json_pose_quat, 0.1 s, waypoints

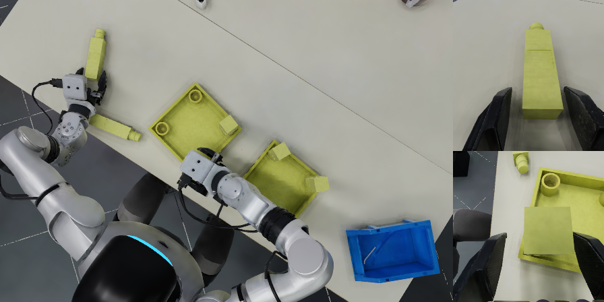R 204 50 100, -3 69 -72, 100 3 -1, 60. L 248 385 18, 81 39 -43, 43 -90 0, 50. Camera 228 -22 1043, 4 3 -100, 55 -83 0
{"right": {"position": [0.204, 0.050, 0.100], "rotation": [0.272, -0.647, -0.664, -0.257], "gripper": 0.060}, "left": {"position": [0.248, 0.385, 0.018], "rotation": [0.119, -0.825, -0.188, -0.520], "gripper": 0.050}}

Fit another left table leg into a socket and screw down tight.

{"right": {"position": [0.206, 0.054, 0.098], "rotation": [0.272, -0.651, -0.658, -0.262], "gripper": 0.057}, "left": {"position": [0.257, 0.386, 0.016], "rotation": [0.118, -0.822, -0.182, -0.527], "gripper": 0.046}}
